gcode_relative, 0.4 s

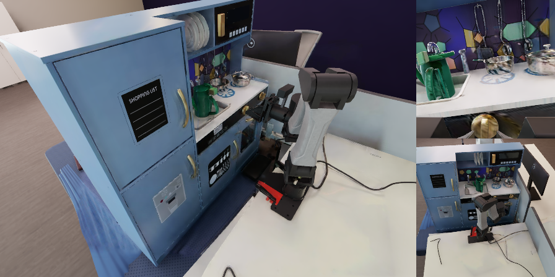R 275 -167 130, 100 0 7, 2 -98 -19, 30. Camera -58 464 599, 51 -56 -65, -77 -64 -6

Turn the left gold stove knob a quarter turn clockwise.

G91 G1 X0.0 Y-0.3 Z-0.5 A0.1 B0.1 C-0.2 S24.5
